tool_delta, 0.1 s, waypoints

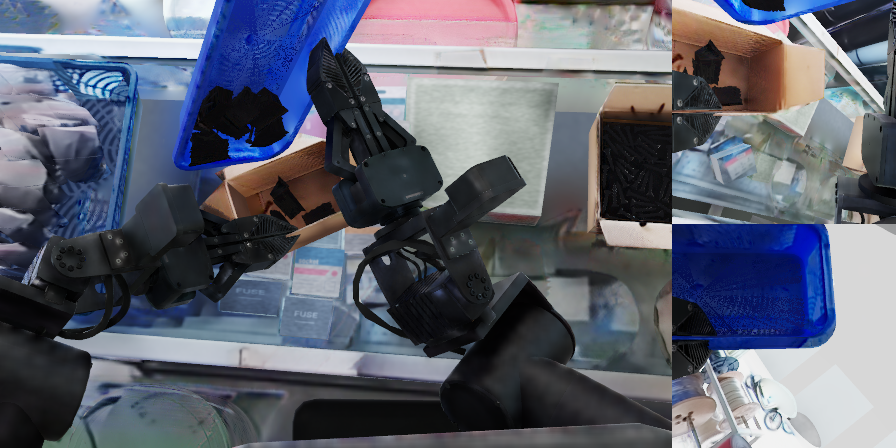R -95 659 301, -41 -9 91, 70 61 37, 2. L -161 796 158, 66 70 27, 38 0 -93, 2. Camera 860, -13 97 21, 99 13 0

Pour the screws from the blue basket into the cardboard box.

R498504500499500500498 L501500500499499500498
